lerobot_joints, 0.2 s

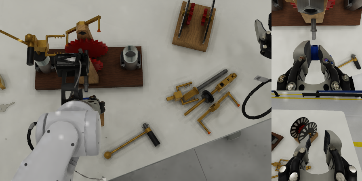R joints -1 -13 -37 -113 3 26 -30, 499 -323 204, 97 14 -22, 15 -99 0, 30. L joints 58 -69 -44 -96 59 29 -71, 481 84 77, 48 -13 -86, -26 -97 0, 17. Camera 204 50 925, 30 -9 -95, -29 -96 0
{"right_j1.pos": -0.6, "right_j2.pos": -12.7, "right_j3.pos": -37.4, "right_j4.pos": -112.5, "right_j5.pos": 2.6, "right_j6.pos": 25.8, "right_j7.pos": -29.6, "right_grip.pos": 24, "left_j1.pos": 57.8, "left_j2.pos": -69.1, "left_j3.pos": -44.1, "left_j4.pos": -95.7, "left_j5.pos": 59.3, "left_j6.pos": 29.3, "left_j7.pos": -70.6, "left_grip.pos": 13}

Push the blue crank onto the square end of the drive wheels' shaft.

{"right_j1.pos": -0.6, "right_j2.pos": -12.7, "right_j3.pos": -37.4, "right_j4.pos": -112.5, "right_j5.pos": 2.6, "right_j6.pos": 25.8, "right_j7.pos": -29.6, "right_grip.pos": 24, "left_j1.pos": 56.9, "left_j2.pos": -69.8, "left_j3.pos": -44.2, "left_j4.pos": -94.3, "left_j5.pos": 59.3, "left_j6.pos": 29.1, "left_j7.pos": -70.5, "left_grip.pos": 0}
